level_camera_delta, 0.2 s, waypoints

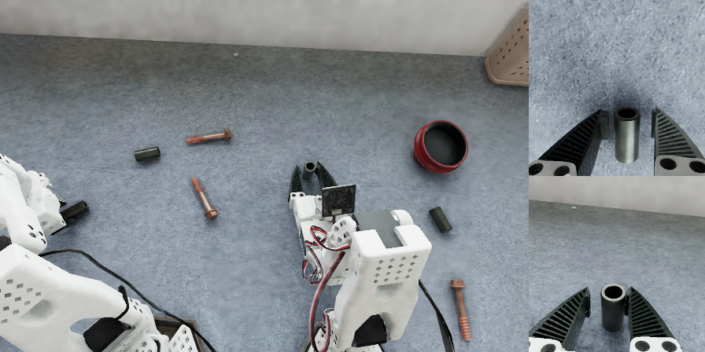R 87 420 194, -13 27 96, 99 0 13, 17. L -281 435 131, 1 100 0, -59 0 81, 28. Camera 451, 2 91 40, 100 -2 0

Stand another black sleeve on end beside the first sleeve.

R500501499500500500513 L500500503499500499472
